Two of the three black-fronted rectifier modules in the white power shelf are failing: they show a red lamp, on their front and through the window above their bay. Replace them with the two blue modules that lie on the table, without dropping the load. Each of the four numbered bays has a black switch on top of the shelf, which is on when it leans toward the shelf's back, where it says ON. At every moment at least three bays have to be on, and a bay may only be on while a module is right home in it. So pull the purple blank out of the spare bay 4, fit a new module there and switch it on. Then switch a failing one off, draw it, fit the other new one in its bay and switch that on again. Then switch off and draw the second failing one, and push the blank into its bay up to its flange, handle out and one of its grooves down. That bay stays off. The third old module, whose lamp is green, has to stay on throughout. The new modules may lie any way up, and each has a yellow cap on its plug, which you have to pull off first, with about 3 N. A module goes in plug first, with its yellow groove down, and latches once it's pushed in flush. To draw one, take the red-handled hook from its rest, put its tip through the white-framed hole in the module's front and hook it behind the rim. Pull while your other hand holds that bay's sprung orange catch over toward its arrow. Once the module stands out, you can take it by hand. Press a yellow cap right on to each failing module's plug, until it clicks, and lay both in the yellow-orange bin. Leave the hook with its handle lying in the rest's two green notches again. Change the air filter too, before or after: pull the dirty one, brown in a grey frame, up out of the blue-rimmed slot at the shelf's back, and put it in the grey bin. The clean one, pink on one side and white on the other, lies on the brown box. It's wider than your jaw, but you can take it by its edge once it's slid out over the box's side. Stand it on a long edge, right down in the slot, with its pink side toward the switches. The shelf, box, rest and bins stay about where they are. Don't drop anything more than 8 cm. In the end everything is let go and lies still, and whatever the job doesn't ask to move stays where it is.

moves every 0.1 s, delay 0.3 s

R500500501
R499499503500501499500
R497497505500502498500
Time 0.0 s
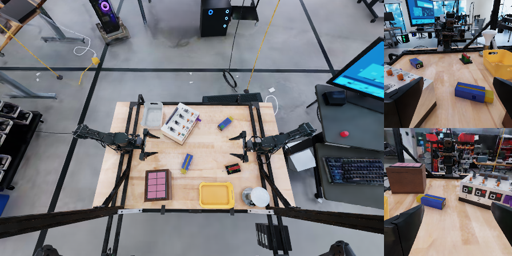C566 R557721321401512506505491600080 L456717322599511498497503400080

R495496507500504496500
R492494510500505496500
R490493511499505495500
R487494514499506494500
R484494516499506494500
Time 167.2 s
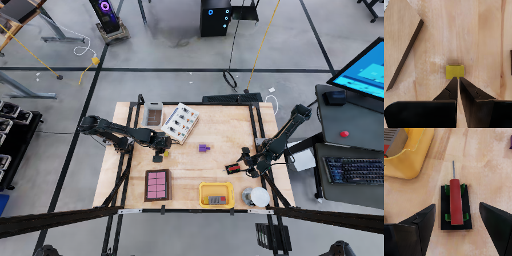C566 R574745297436576485478501597051 L460741322525597500496501400000

R490511498 L500491500
R494508498 L500495500
R497504499 L500492500
R497503500 L500488500
R497503499 L500485500
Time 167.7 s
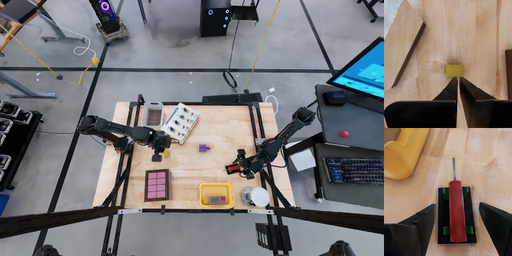C566 R570752296437577486477500597051 L460737321525597500496501400000

R497503499 L500487500
R498502499 L500490500
R499501499500500500460 L500495501
R500500500500500500460
R500500500500500500468
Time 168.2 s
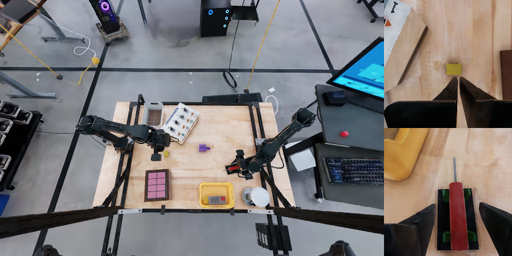C566 R568754296437577486477500597051 L460732321525597500496501400000

R500500500499500500488
R500499500499500500490
R500500500500500500490
R500500500500500500490
R500496500
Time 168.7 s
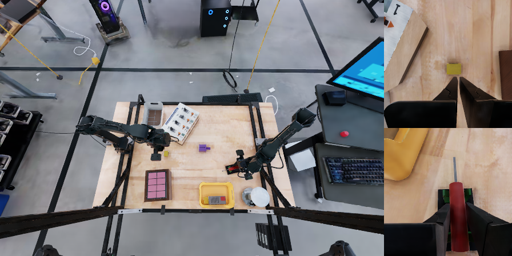C566 R568754296438577485477500597018 L460730321525597500496501400000

R500492500
R500490500
R500491500
R500492499
R500493500
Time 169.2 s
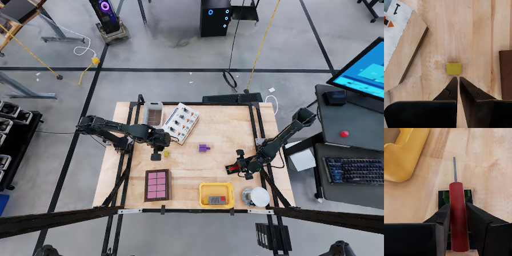C566 R568752296438577485477500597018 L460730322525597500496501400000

R500493500
R500494500
R500494500
R500495500
R499495500
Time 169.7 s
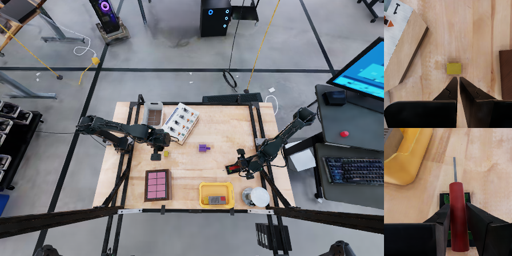C566 R568749296438577485477500597018 L460730322525597500496501400000

R500495500
R500493500
R500494500
R499494500
R499495500
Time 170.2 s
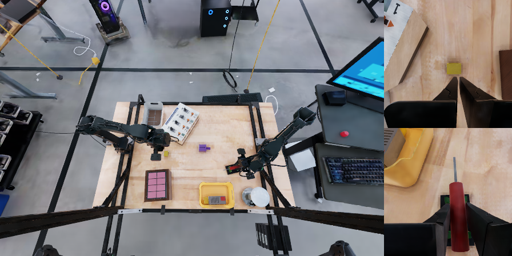C566 R568747296438577485477500597018 L460730322525597500496501400000

R500495500
R500495499
R500497499
hold
hold
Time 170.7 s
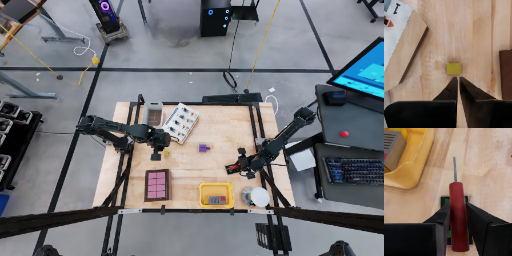C566 R568744296438577485477500597018 L460730322525597500496501400000

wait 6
L505498503501499500500
L519495515502496499500
L536490532504493498500
L549488550506490497500
L554488566507488498500
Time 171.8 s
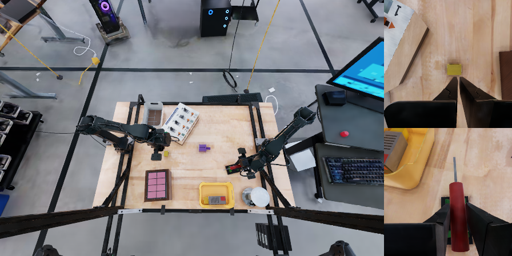C566 R568744296438577485477500597018 L462730323525597500498501400000

L551492578507487499500
L543496585507488499500
L531500582507489499500
L520502569506491500500
L511503543504494501500
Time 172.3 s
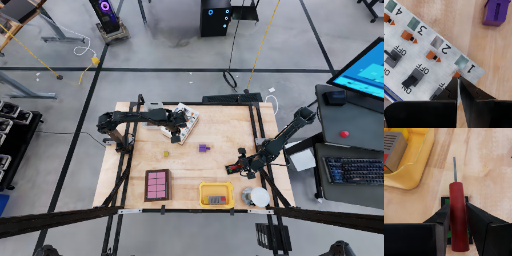C566 R568744296438577485477500597018 L485725352526595515516511402000

L504501518
L501501503
hold
hold
hold
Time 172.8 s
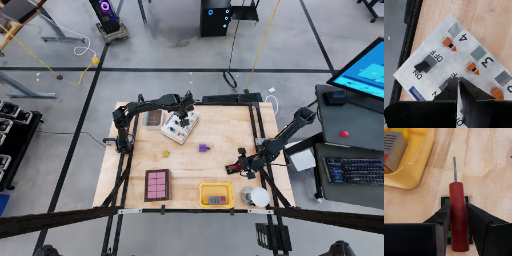C566 R568744296438577485477500597018 L492726376524594524527518405000

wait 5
R497499502500502500490
R486495505500506500490
R472490510500511500490
R459488516500516500490
R447489524500520501490
R439492535500523501490
R436497546500524500490
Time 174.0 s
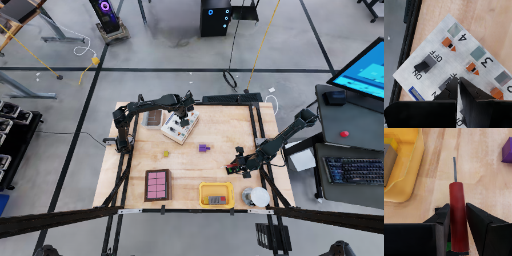C566 R561742299437577492488500599018 L493727376524594524527518405000

R437503556500524500490
R442508562500524501490
R450512566500522501490
R461514560500518500490
R474513549500514500490
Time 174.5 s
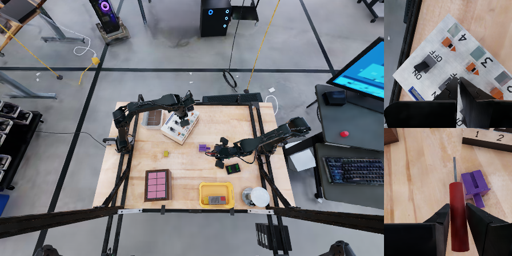C566 R531741320438577518528500596018 L493727376524594524527518405000

R485509530500508500490
R494504512500503500490
R498500503
hold
hold
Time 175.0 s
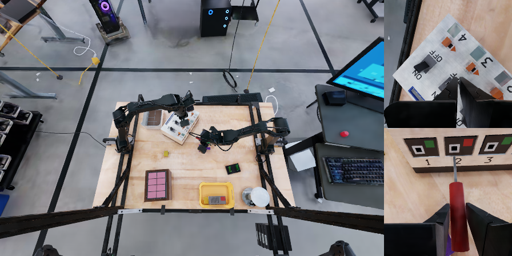C566 R516747343445577533551500586018 L493727376524594524527518405000

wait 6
L499507500
L500512500
L500516500
L501515500
L499516500
L499513500
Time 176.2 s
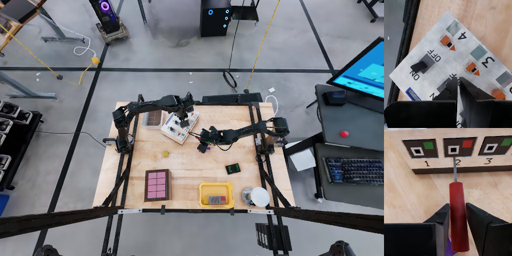C566 R516747343445577533551500586018 L493729376524594524527518405000

L494508503
L490503506
L487501508
L488501508
L491501504
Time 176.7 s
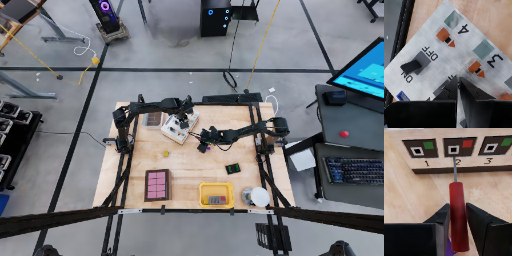C566 R516747343445577533551500586018 L491735377524594525527518405000

L493501503
L493500504
L496500503
L498501501
L501498498
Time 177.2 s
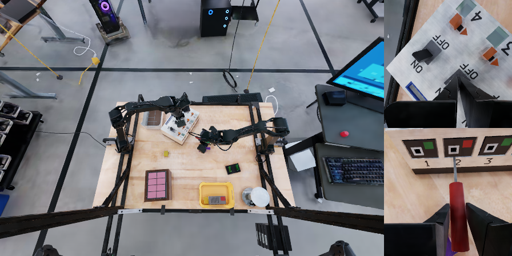C566 R516747343445577533551500586018 L487735379524594524527518405000

L505493496
L504480497
L502469499
L500480500
L500492500
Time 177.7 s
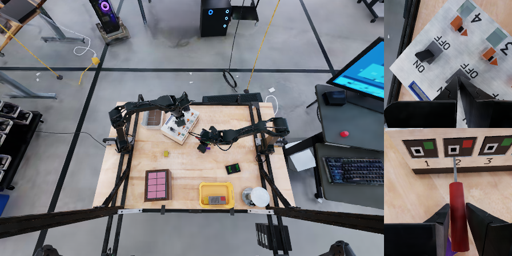C566 R516747343445577533551500586018 L487732379524594524526518405000

hold
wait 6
L496501498
L484500493
L472500487
L466501483
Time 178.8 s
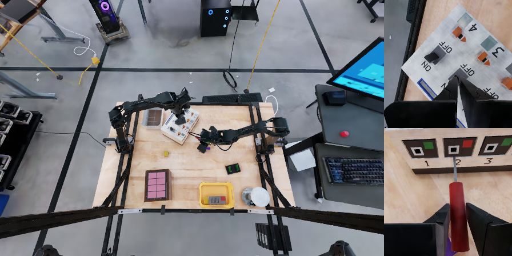C566 R516747343445577533551500586018 L487726379524594524526518405000

L467503484
L477503489
L490501495
L498500498
hold
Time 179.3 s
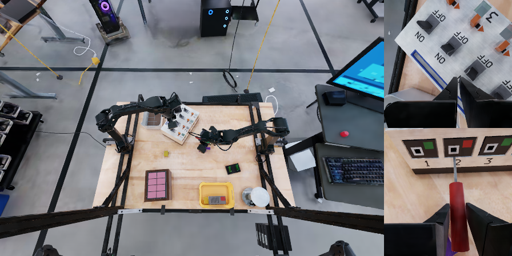C566 R516747343445577533551500586018 L474727372523594524526518405000

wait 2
L500505500
L500512501
L500515500
L500515500
L501515500
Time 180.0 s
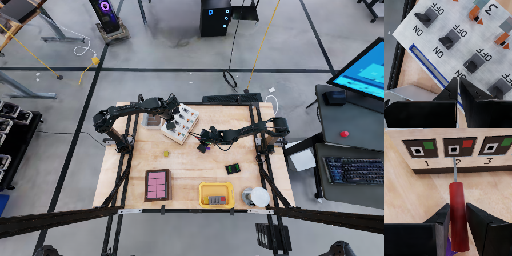C566 R516747343445577533551500586018 L472728372524594524526518405000

L501513500
L505508497
L510502494
L513499492
L512500493
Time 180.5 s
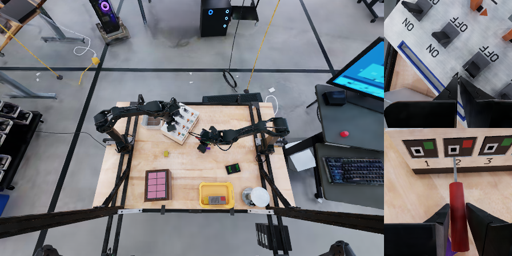C566 R516747343445577533551500586018 L473735372524594524526518405000

L509500494
L507500496
L507500496
L505499497
L503499498
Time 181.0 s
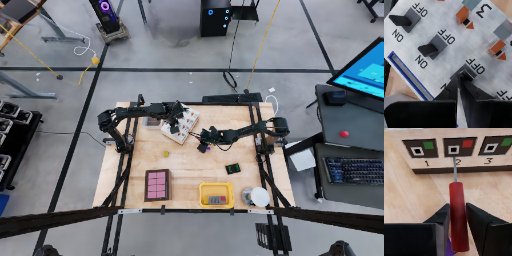C566 R516747343445577533551500586018 L478735369524594525526518405000

L499496500
L495492503
L497479502
L498469501
L500478499
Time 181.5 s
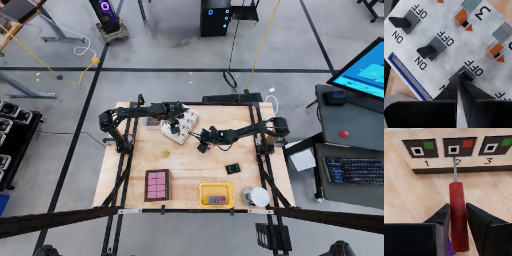C566 R516747343445577533551500586018 L478734368523594525527518405000

L500493500
hold
hold
hold
L510500499
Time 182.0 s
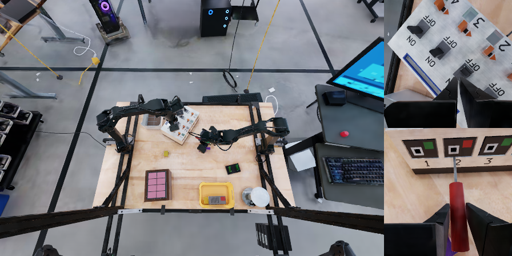C566 R516747343445577533551500586018 L478726368524594525526518405000

L532501496
L548503494
L542504493
L520502496
L505500499
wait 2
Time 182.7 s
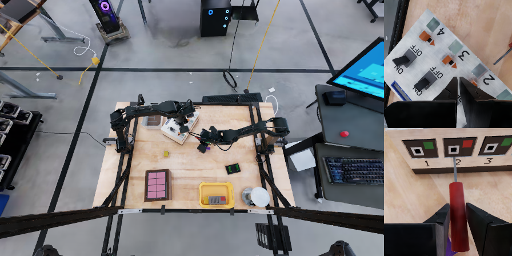C566 R516747343445577533551500586018 L493728366524594524526518405000

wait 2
R498500500
R496500502
R496499503
R496499503
R496500502
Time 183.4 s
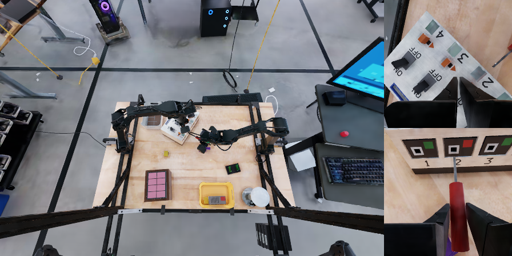C566 R515747343445577533551500586018 L493728366524594524526518405000

R495500502
R496500503
R496500503
R496499502
R497500501
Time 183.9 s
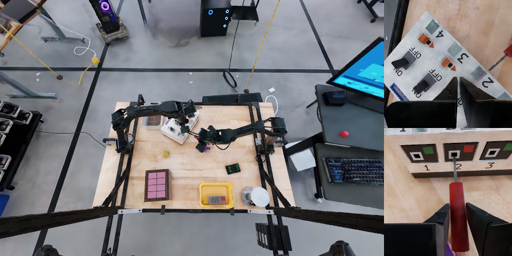C566 R513747344445577533551500586018 L493728366524594524526518405000

R497500502
R496499502
R496499502
R497499501
R497499501
